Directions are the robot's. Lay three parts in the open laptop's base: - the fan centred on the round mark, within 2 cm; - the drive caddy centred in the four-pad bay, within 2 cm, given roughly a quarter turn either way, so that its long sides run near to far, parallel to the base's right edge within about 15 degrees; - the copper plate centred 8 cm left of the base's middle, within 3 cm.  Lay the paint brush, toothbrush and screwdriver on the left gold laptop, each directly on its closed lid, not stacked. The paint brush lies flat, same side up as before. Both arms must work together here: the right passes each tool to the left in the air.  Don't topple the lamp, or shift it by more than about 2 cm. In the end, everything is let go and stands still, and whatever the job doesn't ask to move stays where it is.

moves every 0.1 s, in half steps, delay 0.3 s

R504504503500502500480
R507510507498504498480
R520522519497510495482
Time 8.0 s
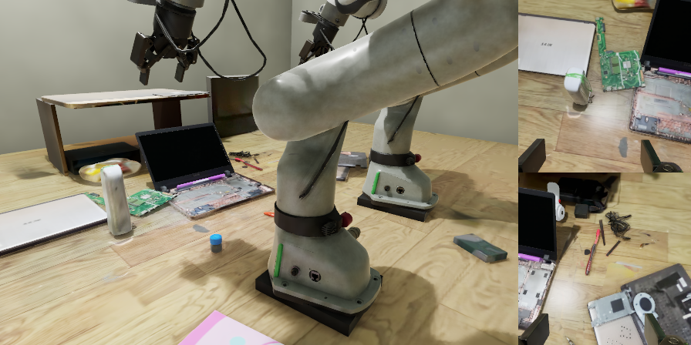C518 R540507568462587531561498579088e647463460 L443511444465589530562498579088e570462363

R530534528495516495500
R545548542493522493500
R551558553493528491500
R554562560493530491500
R554564562493530491500
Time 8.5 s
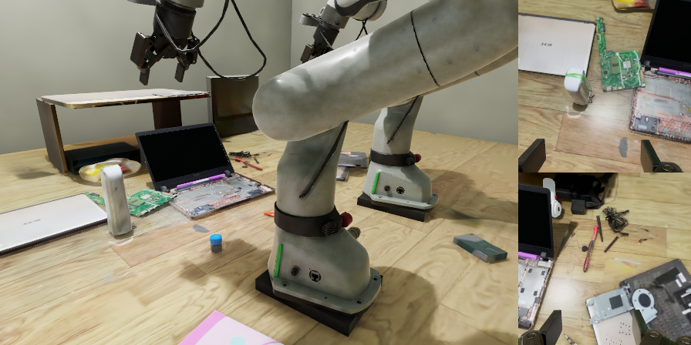C518 R542510570464588531563499577068e645462459 L443511444465589530562498579088e570462363

R554564560493530491500
R554564560491530491500
R556564560491532491500
R556564560491532491500
R556564560491530491500
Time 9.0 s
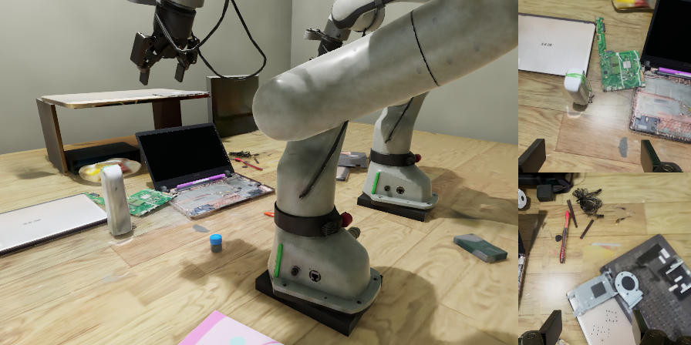C518 R551522578474592530575499566068e637456459 L443511444465589530562498579088e570462363

R556564560491530493500
R556564560491530493500
R556564560491530493500
R556562560491530493500
R556562562489530492500
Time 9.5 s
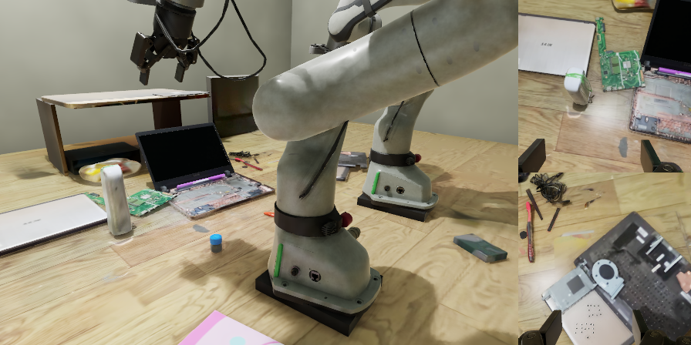C518 R561534587483595528585500553068e627448464 L443511444465589530562498579088e570462363

R556560564489530492500
R558558566489530492500
R557558568489530492500
R557560568489530492500
R557562568489530492500
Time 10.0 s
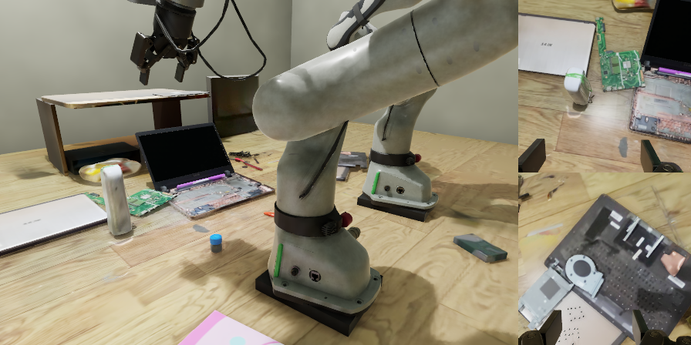C518 R570546594490597523593501537068e618440475 L443511444465589530562498579088e570462363

R560562567489530492500
R560562567489530492500
R558562566489530494500
R558562566489530494500
R556564566488530496500
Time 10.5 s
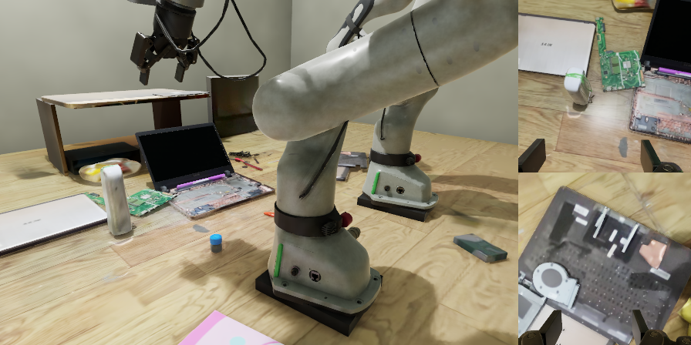C518 R580557603495599517598501521068e610435492 L443511444465589530562498579088e570462363

R554564566488530498500
R550566565488532500500
R535546553492524501500
R531544551492522501500
R528538546494520501500
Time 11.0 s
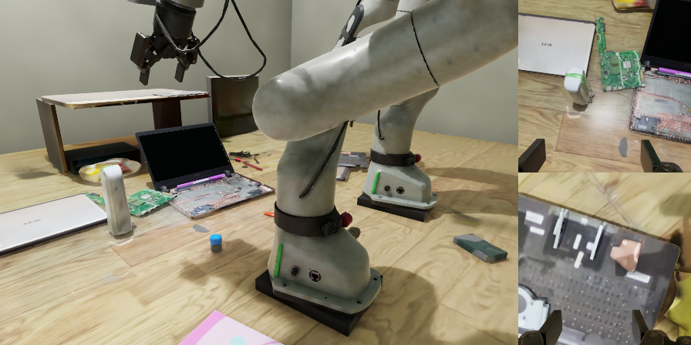C518 R590569612500600509600499504068e604434510 L443511444465589530562498579088e570462363

R529534542494520501500
R524524534496516501500
R520522531496514501500
R517520526496512501500
R515518524495512503500
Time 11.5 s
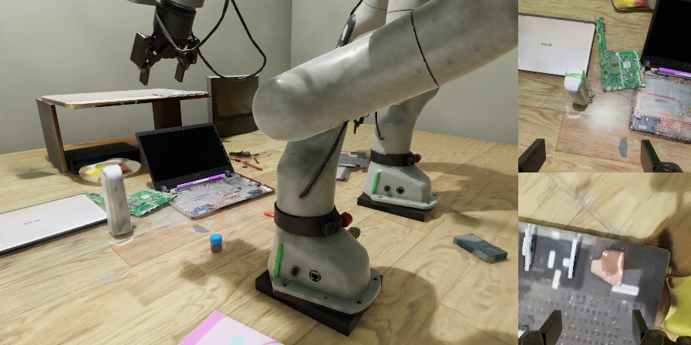C518 R596577619501600504600499493068e599436524 L443511444465589530562498579088e570462363

R515516522495510503500
R515514522497510504500
R512512518498506502500
R512510518498506502500
R512510518498506502500
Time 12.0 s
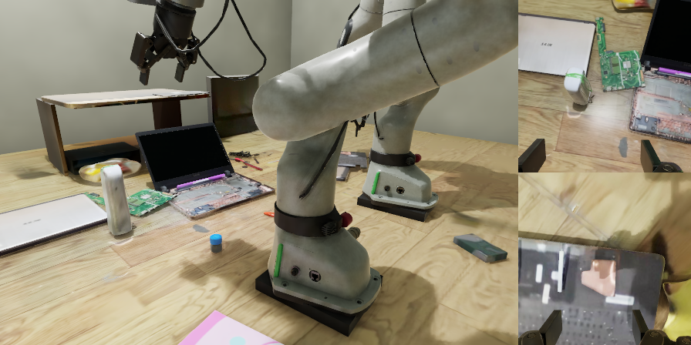C518 R599581622501600502599499486068e597438530 L443511444465589530562498579088e570462363

R510508517497506504500
R508506513497506504500
R505504511
R503502508
R501500508
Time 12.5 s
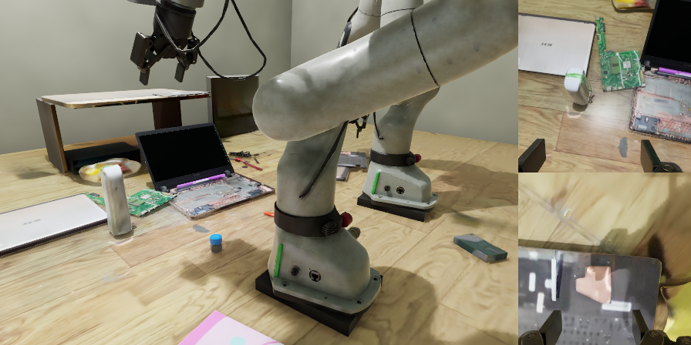C518 R601583623501600501599499483068e597439533 L443511444465589530562498579088e570462363

R501498506
R503498505
R504500503
R502500502
hold
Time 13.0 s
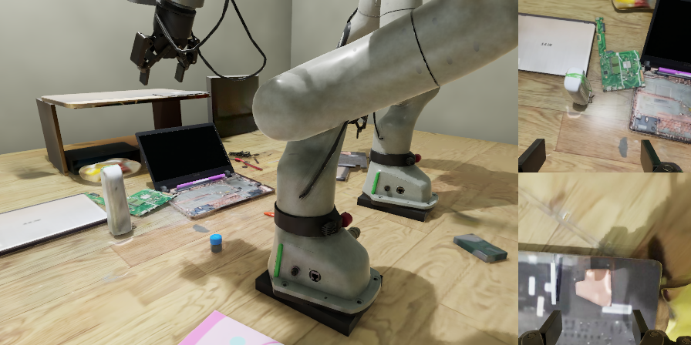C518 R601583624500600500598500482068e596440534 L443511444465589530562498579088e570462363

hold
hold
hold
R498502500500498500495
R498504500500498500495
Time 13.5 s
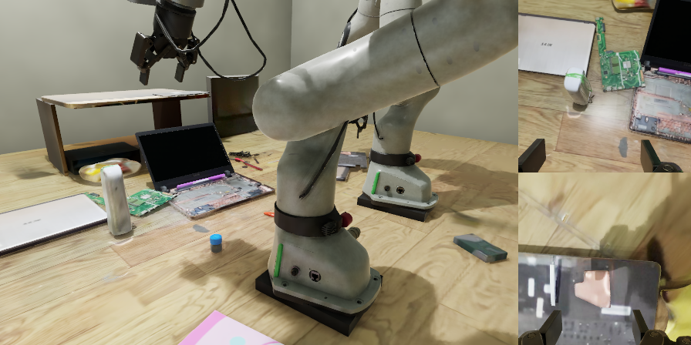C518 R601583625500600500598500482068e596440535 L443511444465589530562498579088e570462363

R496508499500500500495
R494514501
R494518501
R491520505
R489518507
R489518509
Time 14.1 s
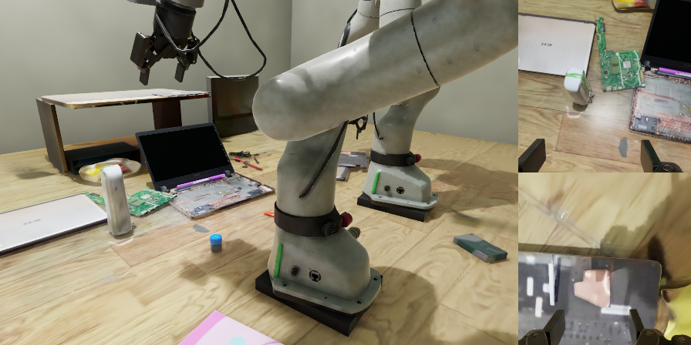C518 R601584624500600499598500482063e596440535 L443511444465589530562498579088e570462363

R488520511
R488518511
R488520511504498499500
R488520511
R488518511
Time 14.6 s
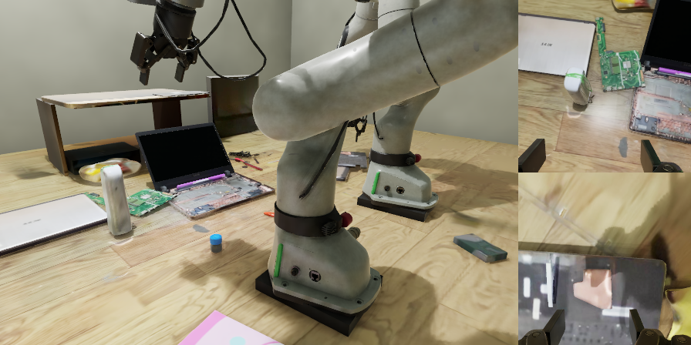C518 R601587624500600498598500482063e595441538 L443511444465589530562498579088e570462363

R488518511
R488520511
R491518509
R491520509
R493520509
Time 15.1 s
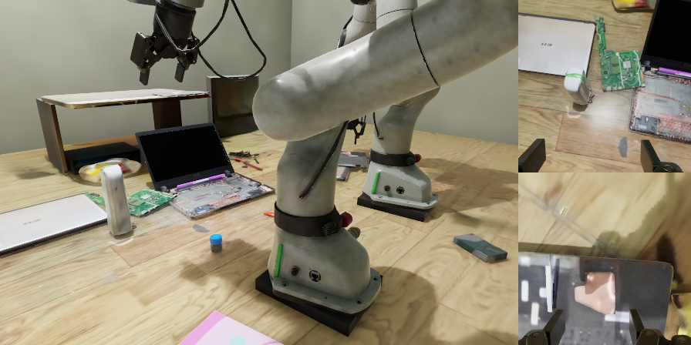C518 R600590624500600498598500482063e594443540 L443511444465589530562498579088e570462363

R493518509
R493520509
R495520507
R495518507
R495520507
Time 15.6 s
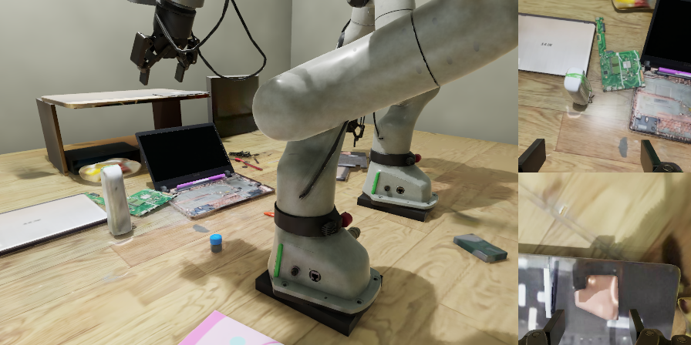C518 R599593624500600498598500482063e593444542 L443511444465589530562498579088e570462363

R497520508
R497518508
R497520508
R497520508
R497516508
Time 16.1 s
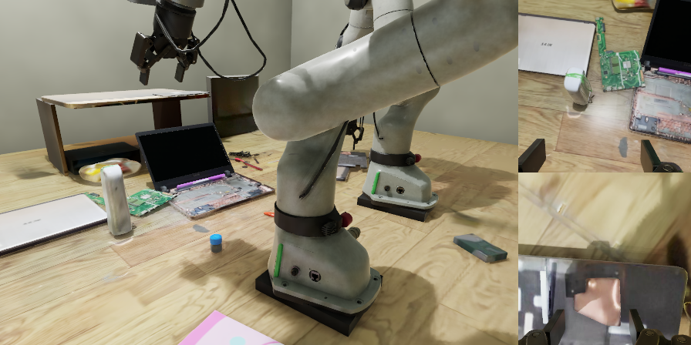C518 R599597624500600498598499482063e592446545 L443511444465589530562498579088e570462363

R499516508
R499514508
R499512508
R497512508
R497510508
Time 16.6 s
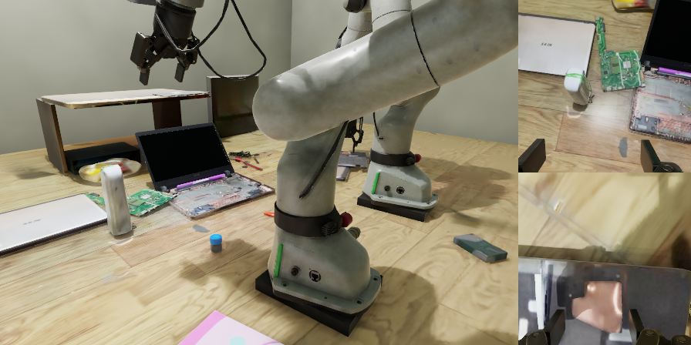C518 R599600624500600498598499483063e592447547 L443511444465589530562498579088e570462363

R497510508
R497510508
R497510508
R497510508
R497510508
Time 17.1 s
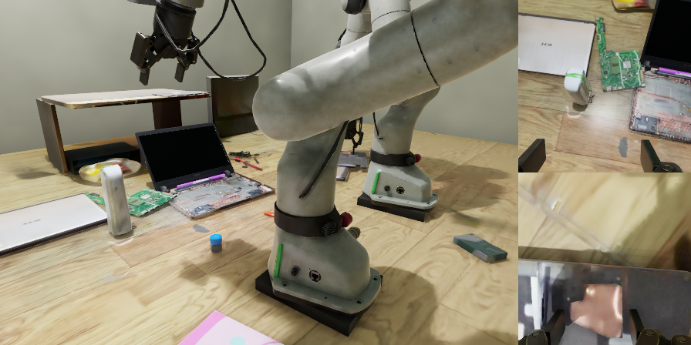C518 R599601625500600498598499483063e591448548 L443511444465589530562498579088e570462363

R499512506
R499514506
R499516506
R499520506
R500500500500500500500
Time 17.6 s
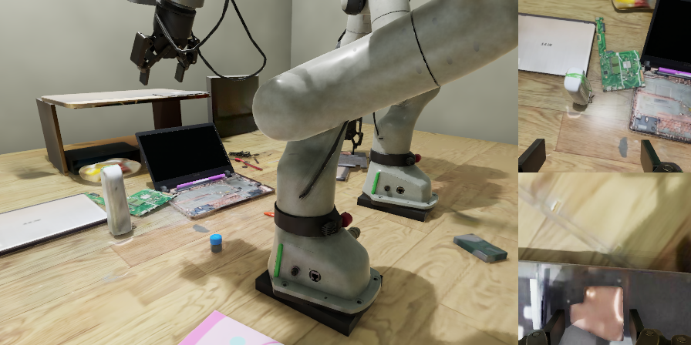C518 R599602625500600498598500482063e591448549 L443511444465589530562498579088e570462363

hold
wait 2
R500500500500500500460
R500500500500500500460
R500500498500500500460
R497506492498500500460
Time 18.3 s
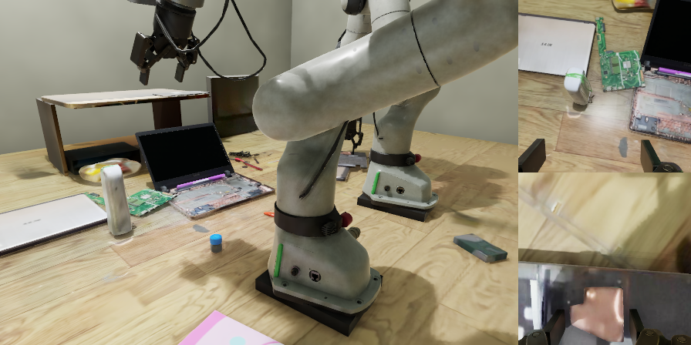C518 R599602625500600498598500482062e591448549 L443511444465589530562498579088e570462363

R497506492498500500460
R497506492498500500460
R499506492
R499504492
R499504492
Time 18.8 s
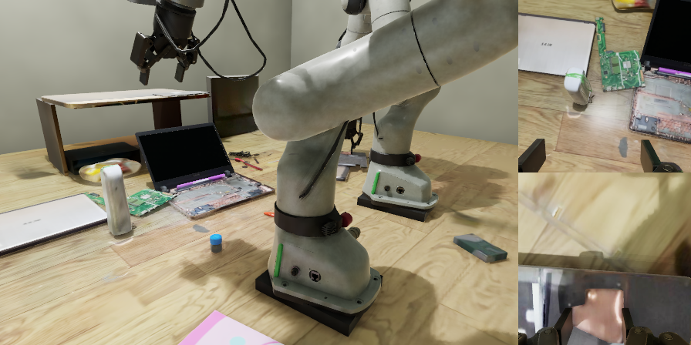C518 R599601626499600499598500482049e592448549 L443511444465589530562498579088e570462363

R499504492
R499502492
R499498492
R499486492
R499472492
R499452492
R501432492
R503420496
R504416501
R504426501
R502442498
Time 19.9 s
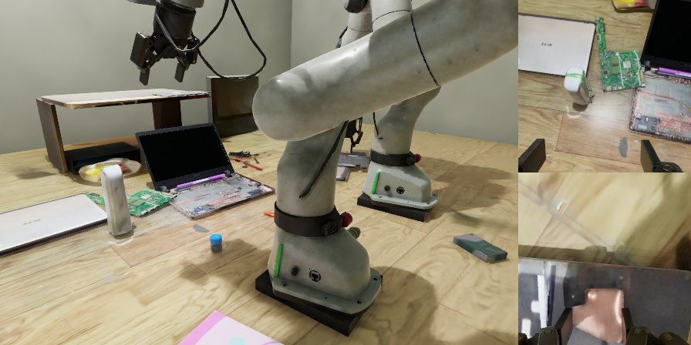C518 R598599625499600496599501483049e593447547 L443511444465589530562498579088e570462363

R503460496
R503470494
R503476494
R503478494
R503478494
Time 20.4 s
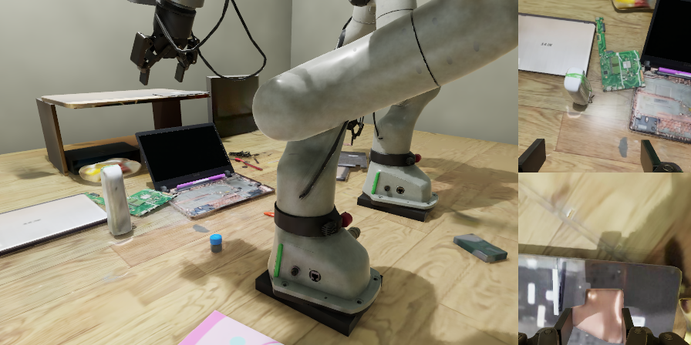C518 R598590626498600497599502483049e594443541 L443511444465589530562498579088e570462363

R505478495
R503480494
R501484494
R499490496
R500496498
hold
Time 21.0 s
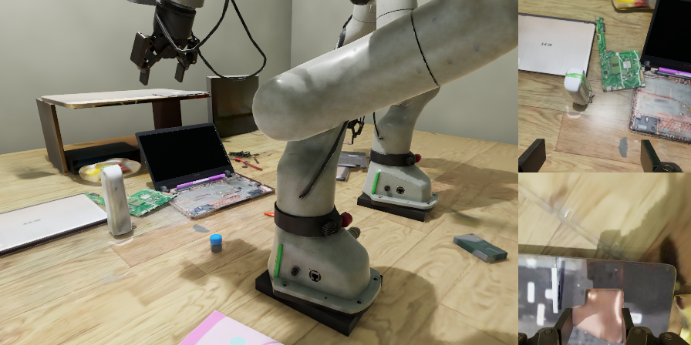C518 R599589625500600497598500482049e594443540 L443511444465589530562498579088e570462363

R502504502
R502504502
R501504504
R501504504
R501504504
R501504504
R501504504
R501504504
R501504504
R501504504
R501504504
R501502504
R501500506
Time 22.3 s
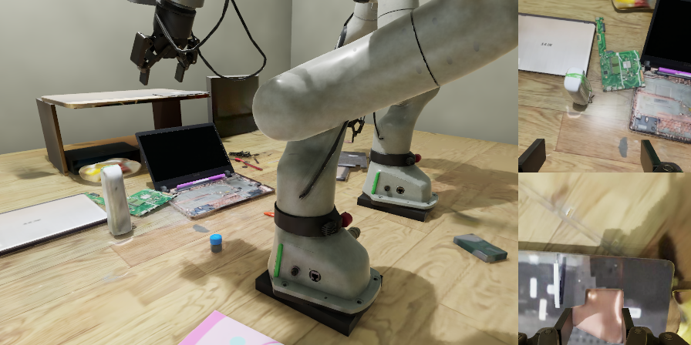C518 R599587624499600498598500482049e595442538 L443511444465589530562498579088e570462363

R499500506
hold
hold
hold
hold
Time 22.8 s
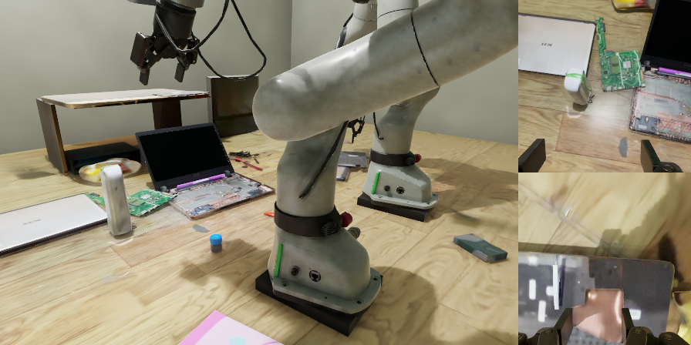C518 R599588625500600498598500482049e594442538 L443511444465589530562498579088e570462363

hold
R491496493
R484494486
R460488466500498500490
R439484447500496500490
R443482448
R434478436
R433476430504498503490
R431476426
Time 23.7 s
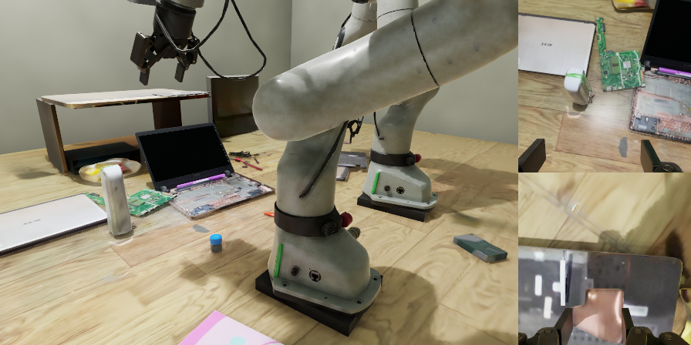C518 R595588623501600497599499483049e594442538 L443511444465589530562498579088e570462363

R426478421506496503490
R422482421506496503490
R426484423506496503490
R426486423506496503490
R426488423506498503490
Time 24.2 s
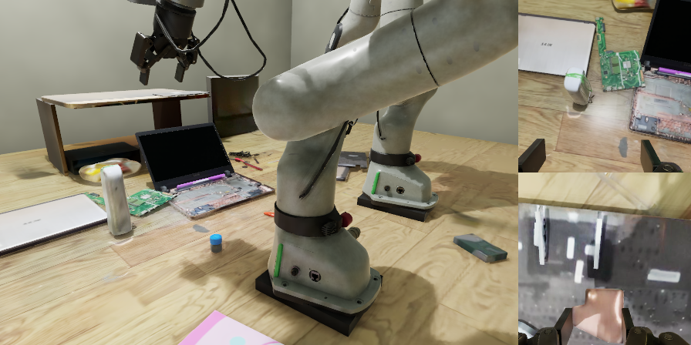C518 R582587613501600496599498485049e593439531 L443511444465589530562498579088e570462363

R429488426506498503490
R427488425506498503490
R427488425505496505490
R429488428505496505490
R429488426505496505490
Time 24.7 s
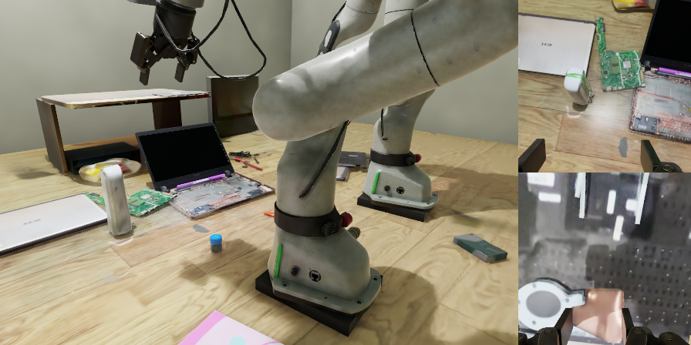C518 R568586602502600496599498487049e593437524 L443511444465589530562498579088e570462363

R429488426506498503490
R431488428506498503490
R431488428506498503490
R431488428505498505490
R435488429505498505490
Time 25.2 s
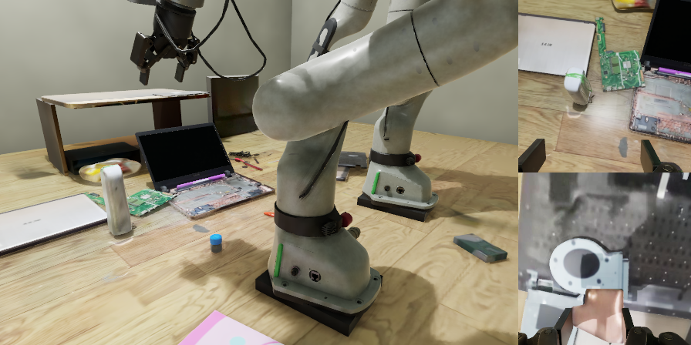C518 R554586590502600496599498490049e592435519 L443511444465589530562498579088e570462363

R435488429505498505490
R433488426503498505490
R435490429503498505490
R433490428503498505490
R433490428503500505490
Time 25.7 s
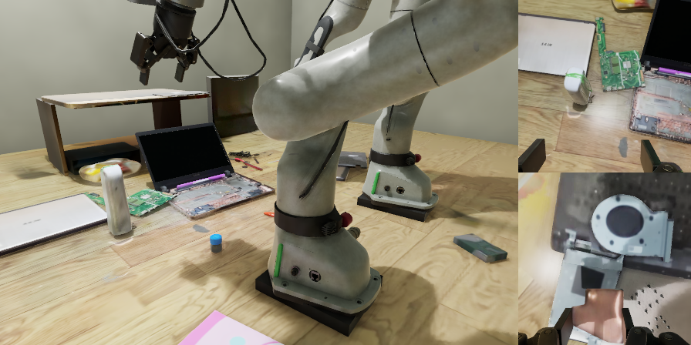C518 R540586579502600497600498493049e590435516 L443511444465589530562498579088e570462363

R435490431503500506490
R431490430503500506490
R429490432501500506490
R430492434
R426492435499500506490
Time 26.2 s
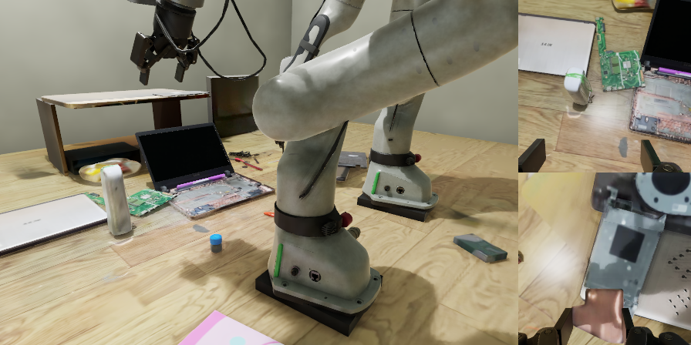C518 R527586567503600498600497496049e587435513 L443511444465589530562498579088e570462363

R422496435
R424498435497500504490
R422502433
R423504431498500502490
R424506433
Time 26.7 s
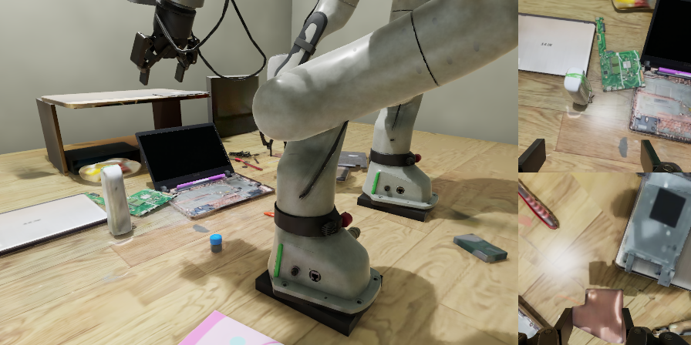C518 R515584556501600500600499498049e585435511 L443511444465589530562498579088e570462363

R424506433498500500490
R426506435498498500490
R429504440
R429504440
R428504440498496498490
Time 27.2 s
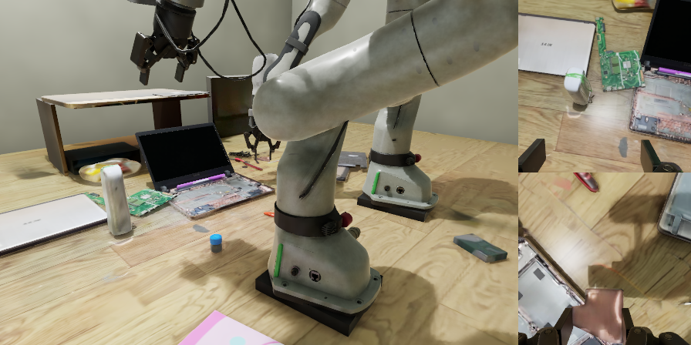C518 R500584544500600500600500499049e580436511 L443511444465589530562498579088e570462363

R429504442
R428504440
R426504439500498498490
R428506440
R426506437500496498490
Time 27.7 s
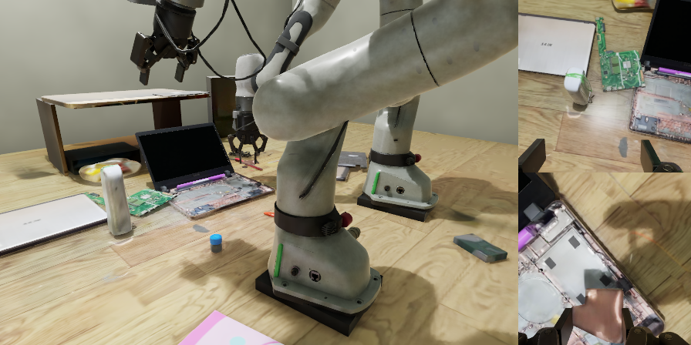C518 R487584532500600500600500501049e573439512 L443511444465589530562498579088e570462363

R426506435
R428504440
R426506437500496500490
R424508437
R429510440
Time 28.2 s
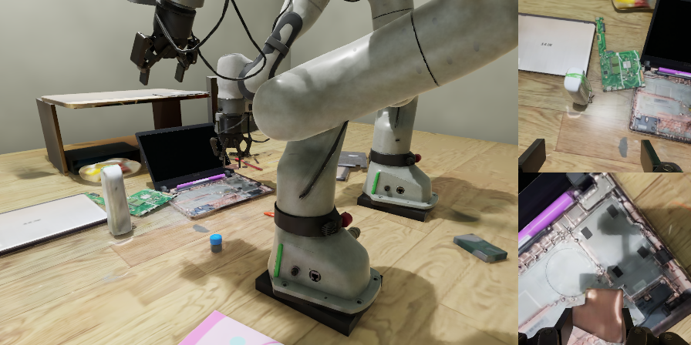C518 R473584521500600500600500503049e565442513 L443511444465589530562498579088e570462363

R431524440498496498490
R431534442
R436540449
R440554453500498498490
R447560460
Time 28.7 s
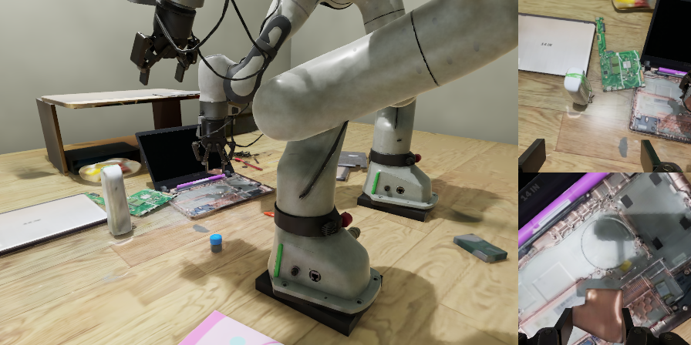C518 R460586510499600500600501506049e556447513 L443511444465589530562498579088e570462363

R454558467502498498490
R463556477
R470548484
R475540489
R481526491
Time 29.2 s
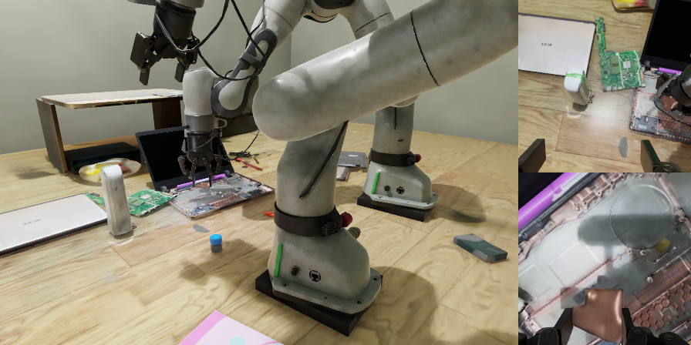C518 R452595502501600499600499508049e545455513 L443511444465589530562498579088e570462363

R485520494
R489516494
R490516497
R491512495
R491514495
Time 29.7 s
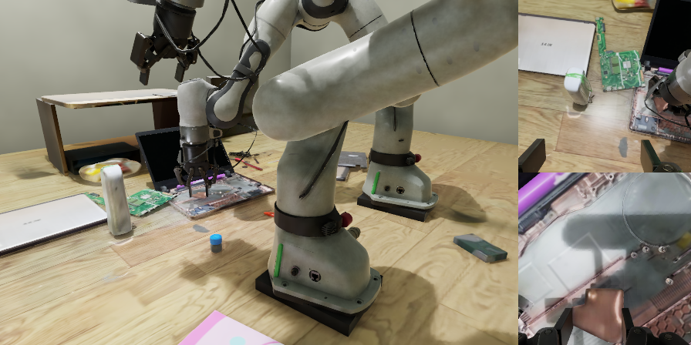C518 R449602501502600499600498508049e540461512 L443511444465589530562498579088e570462363

R491514495
R491514495
R491512495
R490510497
R490506497
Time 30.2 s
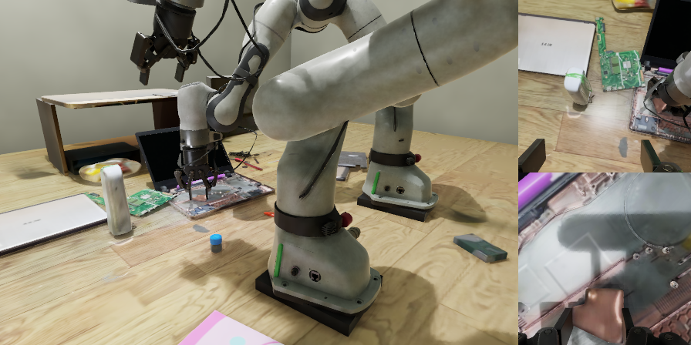C518 R449605501502600500600498508049e539462513 L443511444465589530562498579088e570462363

R490504497
R491500495
R491500495
R491500495
R493500495
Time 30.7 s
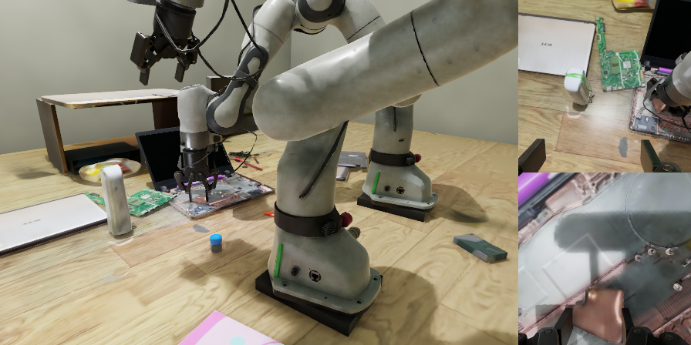C518 R449606501502600499600498508049e538463512 L443511444465589530562498579088e570462363

R495502495
R496502497
hold
hold
R502500502500498500514
R502500500500498500514
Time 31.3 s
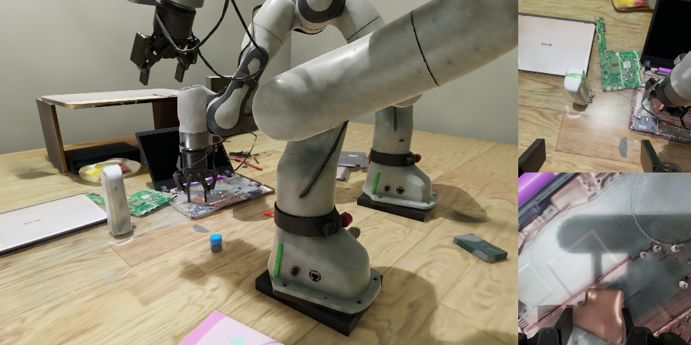C518 R448607500501600500600499508049e538463512 L443511444465589530562498579088e570462363

R502500500500498500514
R502500500498498500508
hold
hold
hold
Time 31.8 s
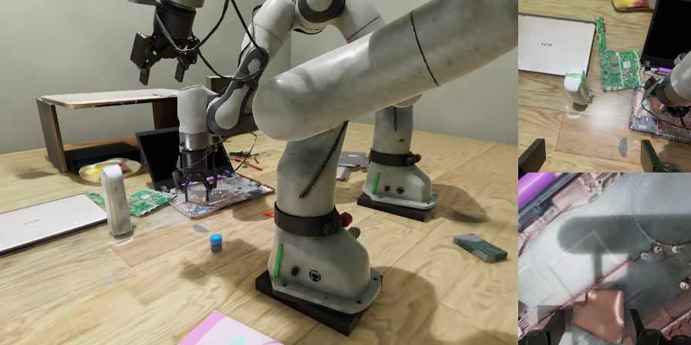C518 R448607500500600500600500508063e538463512 L443511444465589530562498579088e570462363

hold
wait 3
R501492496
R501484494
R505466493
R511448491498498500500
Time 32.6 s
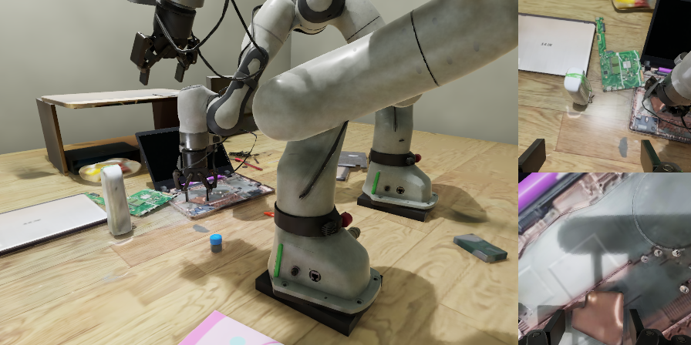C518 R448607501500600500600500509063e538463512 L443511444465589530562498579088e570462363

R530436488496490499485
R551428483492484497485
R582434475489478494486
R603442472487472492500
R615450469487470492500
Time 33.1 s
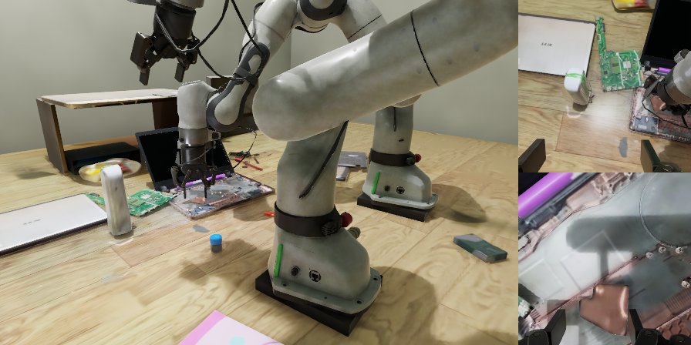C518 R447602500499600499599502513055e540461513 L443511444465589530562498579088e570462363

R619456468487468490500
R618460464487468490500
R614462461487466490500
R612464461487466490500
R611466459487466490500
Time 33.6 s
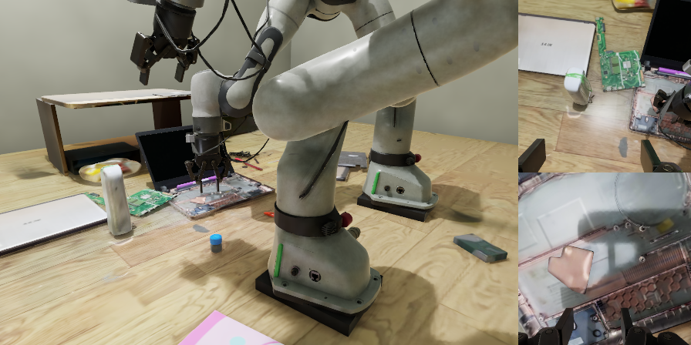C518 R461595494502600491595501532048e549452514 L443511444465589530562498579088e570462363

R611466459487468490500
R611468459487468488500
R608468460489466488500
R608468460489466488500
R606468460491466489500
